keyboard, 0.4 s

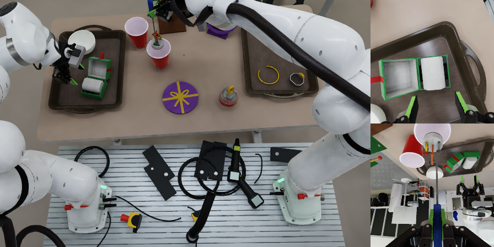R -113 785 721, -78 61 16, -20 0 -98, 14. L -422 994 606, 24 97 -6, -23 0 -97, 67. Camera 1105, -1 93 38, 100 1 0

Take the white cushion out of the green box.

R> d1 f8 s1 x14 L> d3 f10 x1
